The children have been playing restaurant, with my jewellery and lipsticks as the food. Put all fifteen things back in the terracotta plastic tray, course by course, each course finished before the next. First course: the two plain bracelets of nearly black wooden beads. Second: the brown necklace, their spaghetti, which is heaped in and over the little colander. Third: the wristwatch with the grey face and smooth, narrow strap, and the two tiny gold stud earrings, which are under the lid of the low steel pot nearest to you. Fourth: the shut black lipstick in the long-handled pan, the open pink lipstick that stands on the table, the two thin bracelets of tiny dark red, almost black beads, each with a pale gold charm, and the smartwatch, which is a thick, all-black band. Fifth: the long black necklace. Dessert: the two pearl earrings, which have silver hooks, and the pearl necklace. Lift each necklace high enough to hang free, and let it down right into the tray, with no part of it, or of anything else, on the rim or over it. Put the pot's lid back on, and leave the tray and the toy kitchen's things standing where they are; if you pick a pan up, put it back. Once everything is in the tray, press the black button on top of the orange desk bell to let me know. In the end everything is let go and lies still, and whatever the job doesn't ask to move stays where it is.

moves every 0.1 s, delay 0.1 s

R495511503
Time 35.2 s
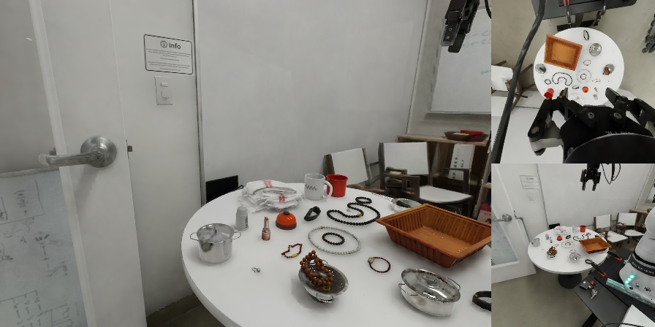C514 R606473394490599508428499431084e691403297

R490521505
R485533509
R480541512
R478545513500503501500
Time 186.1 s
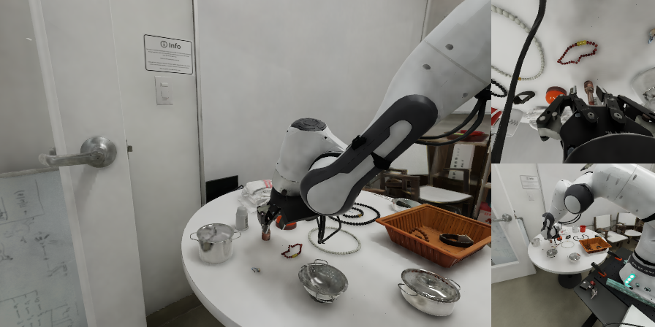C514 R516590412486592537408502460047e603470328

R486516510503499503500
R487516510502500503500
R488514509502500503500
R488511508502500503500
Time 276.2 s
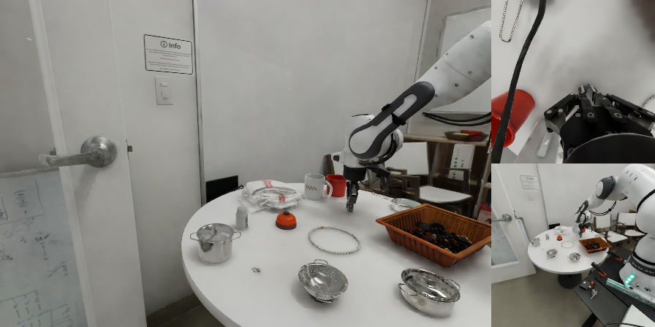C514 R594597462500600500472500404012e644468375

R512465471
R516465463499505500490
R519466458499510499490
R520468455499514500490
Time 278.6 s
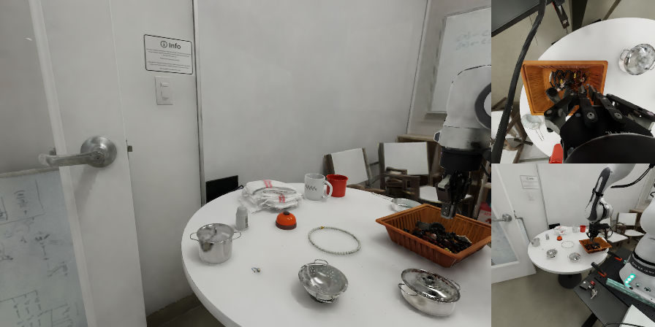C514 R625569390501600499411500455012e658411335

R498540504501507500490
R495538509500504500490
R493535511
R491530514
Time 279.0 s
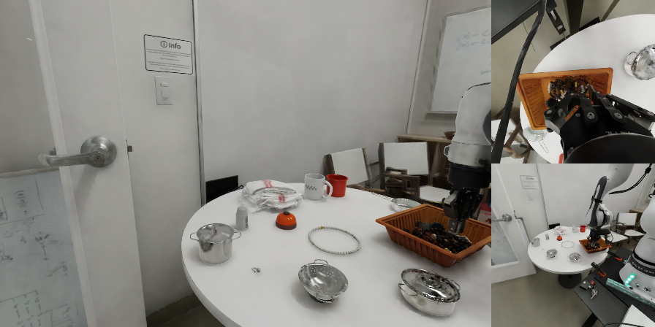C514 R627577387501600499408501460012e654415340

R490526516
R491523517
R492520517
R492519517
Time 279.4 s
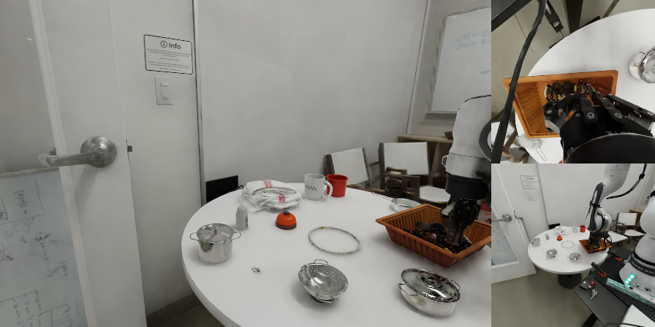C514 R627583386501600499408501461012e651419345

R492517516
R492517516
R492517515
R493514516
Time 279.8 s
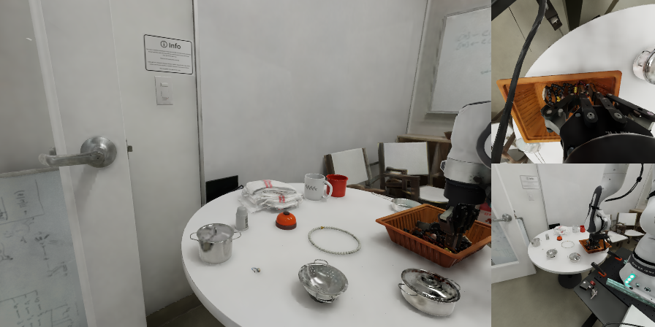C514 R627586386501600499408501461012e649421347

R493511516
R493509516
R493507515
R493507515
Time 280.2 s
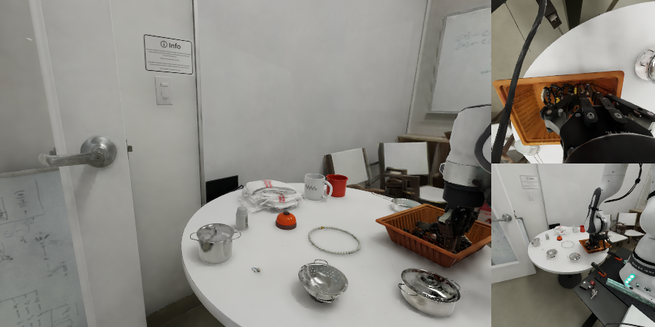C514 R626588387501600499408501461012e649423349

R494507513
R497506509500500501514
R499504505500499500513
R500501501500499500513
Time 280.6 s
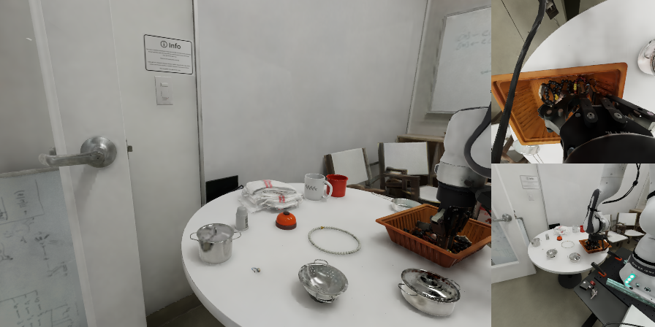C514 R625590390500600499407500463016e648425350

R500499499500499500506
R500497499
R500497499
R500497499
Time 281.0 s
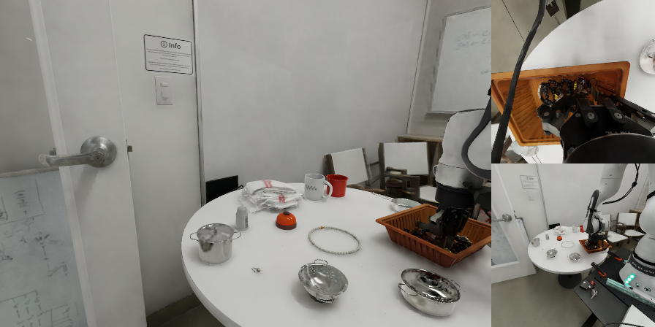C514 R625590390500600499408500462025e648425351

R500497499
R500497499
R500497499
R500497499
R500497499
R501498498
R501498498
R501499497
R502499497
R501500497
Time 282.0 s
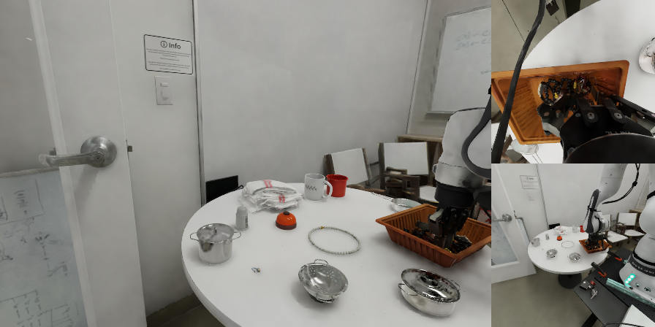C514 R624590391500600499408500462025e648425351

R501500498
hold
hold
hold
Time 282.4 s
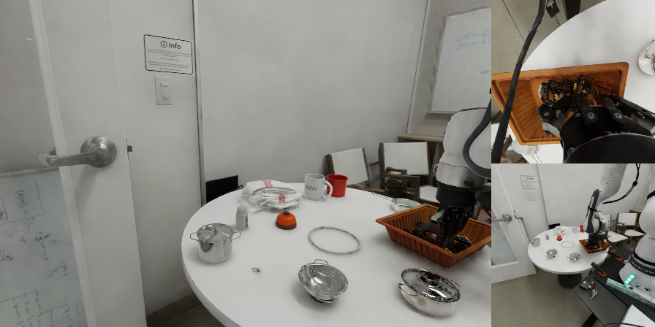C514 R625589390500600499408500462025e648424350

hold
R500488500
R500476500
R495461499
R491450498
R479458496
R468471494500500499500
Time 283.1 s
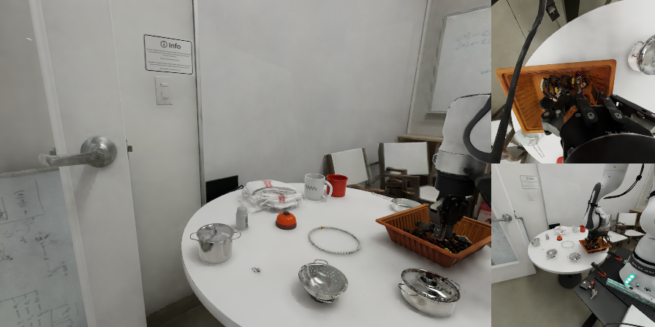C514 R622581391499600499408499461025e650419344

R460486493500499499500
R457496494500498498500
R456502499500498498500
R455505503500498498500
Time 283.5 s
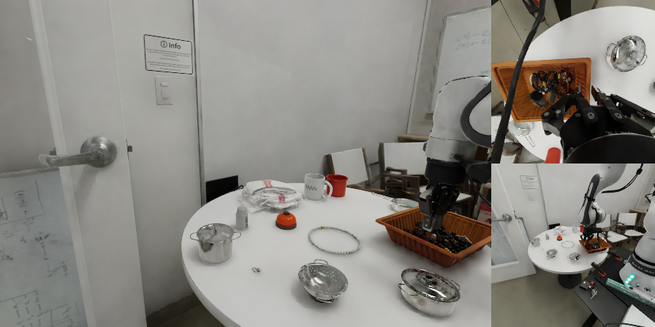C514 R610574386498600499409498458025e650415337

R455508506500497497500
R454510507500497497500
R453512507501497497505
R452513506501497497505
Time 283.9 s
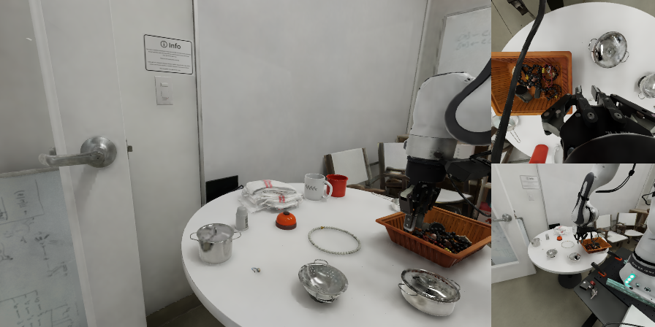C514 R596572384498600499411497454026e645417335

R451514506501497497500
R451514506500497497500
R451515506501498497500
R450515507501498497500
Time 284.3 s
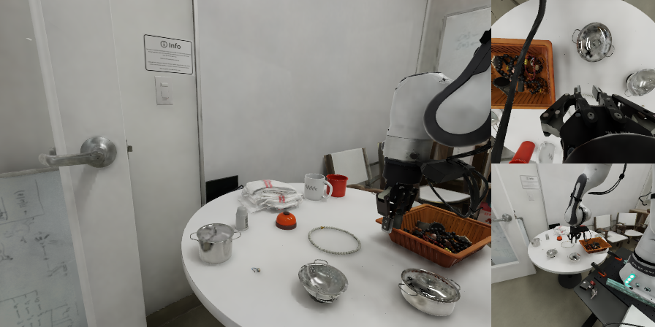C514 R582573383498600499413497450030e639420335

R450516506501497497500
R449517505501497497500
R449517505501497497500
R449517505501497497500
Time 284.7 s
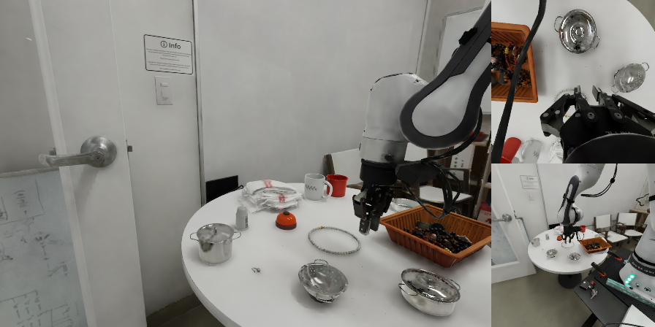C514 R568573381498600499415497447030e633424335

R449518506501497497500
R449518506501497497500
R449519506501497497500
R448520506501498497500
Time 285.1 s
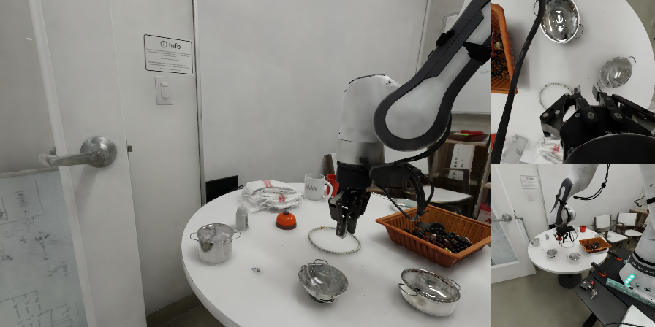C514 R554574379498600498418497443030e627430335

R448520506502498497500
R448521507502497497500
R448522506502497497500
R448522507502497497500
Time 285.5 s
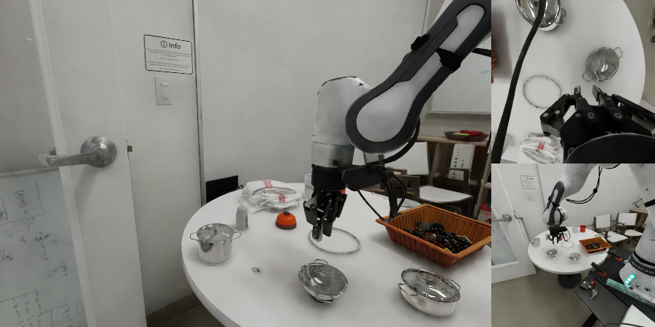C514 R539576377498600497421497439030e621437335

R448523507502497497500
R448523507503498497500
R448525507503499497500
R451525507503500497500
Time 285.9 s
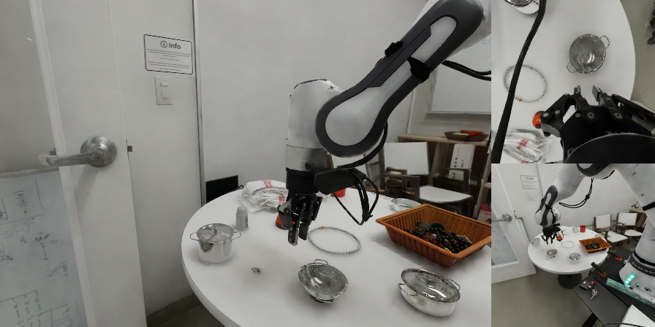C514 R525577376498600497423496436030e615446335

R462524508503501497500
R468524509503501497500
R473523510503501498500
R475522510503502498500
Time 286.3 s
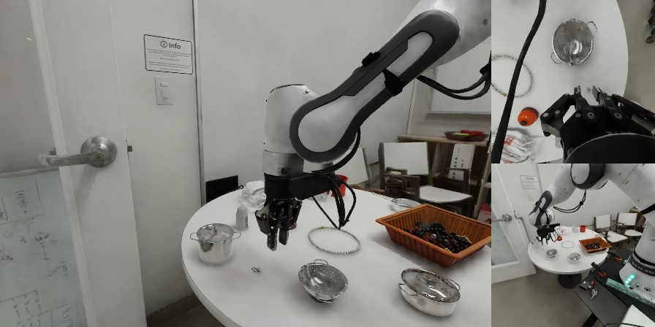C514 R514580374498600497424497435030e610455334

R478521509503502498500
R482520508503502497500
R485520508503502497500
R488521508504502497500
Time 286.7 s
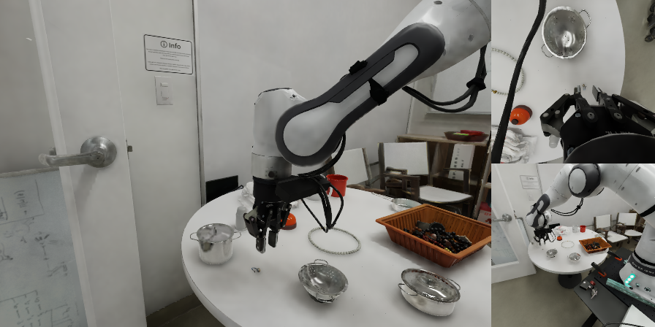C514 R508581374498600496424496435030e607462334

R489521508504502497500
R491521508504502497500
R491521508504502498500
R494519508504502498500
